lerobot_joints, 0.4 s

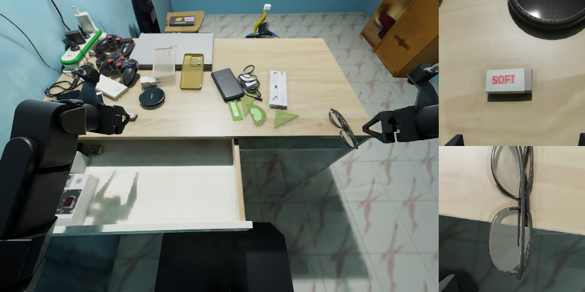R joints 1 60 2 -126 -52 -23 78, 461 -367 103, 51 1 -86, 14 -99 7, 67. L joints 5 -35 -2 120 30 9 -78, 513 310 71, 66 -3 -75, -14 -99 -8, 61. Torso joints 120. Base. Camera 220 26 423, 50 0 -87, 1 -100 0
{"right_j1.pos": 0.5, "right_j2.pos": 59.8, "right_j3.pos": 2.3, "right_j4.pos": -126.1, "right_j5.pos": -52.0, "right_j6.pos": -22.9, "right_j7.pos": 77.9, "right_grip.pos": 67, "left_j1.pos": 4.8, "left_j2.pos": -34.8, "left_j3.pos": -2.2, "left_j4.pos": 120.4, "left_j5.pos": 30.3, "left_j6.pos": 9.3, "left_j7.pos": -78.0, "left_grip.pos": 61, "t1.pos": 120.0, "forward.pos": 0.0, "left.pos": 0.0, "turn_left.pos": 0.0}

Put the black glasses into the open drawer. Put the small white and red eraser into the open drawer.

{"right_j1.pos": -0.4, "right_j2.pos": 59.8, "right_j3.pos": 3.7, "right_j4.pos": -125.4, "right_j5.pos": -51.7, "right_j6.pos": -22.8, "right_j7.pos": 77.6, "right_grip.pos": 67, "left_j1.pos": 5.9, "left_j2.pos": -34.8, "left_j3.pos": -2.5, "left_j4.pos": 119.7, "left_j5.pos": 31.8, "left_j6.pos": 9.3, "left_j7.pos": -80.2, "left_grip.pos": 61, "t1.pos": 120.0, "forward.pos": 1.2, "left.pos": -1.0, "turn_left.pos": 0.0}
